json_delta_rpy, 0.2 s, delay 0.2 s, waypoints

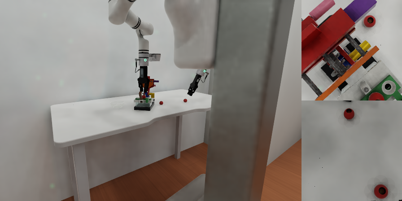R 257 -272 63, 21 34 -92, 85 -53 -1, 35. L 315 76 113, -1 2 -100, -100 -5 1, 30. Camera -428 576 273, 78 -58 -24, -60 -80 0

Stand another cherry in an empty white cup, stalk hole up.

{"right": {"position": {"x": 11.6, "y": 15.3, "z": -9.3}, "rotation": {"roll": 0.1, "pitch": -0.4, "yaw": 0.6}, "grip": 0.58}, "left": {"position": {"x": -0.4, "y": -1.0, "z": -0.1}, "rotation": {"roll": -0.1, "pitch": -0.1, "yaw": -0.6}}}
